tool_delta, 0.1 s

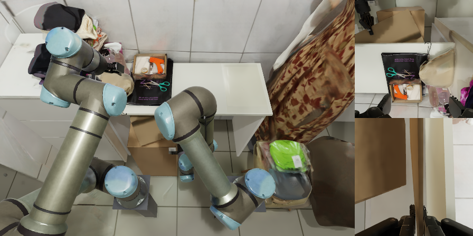R 4 1119 592, -9 3 100, 3 -100 3, 10. L -280 619 572, 3 87 48, -100 1 5, 88. Camera 1045, -2 86 51, 100 2 0

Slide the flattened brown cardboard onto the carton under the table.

R502492531498501499490
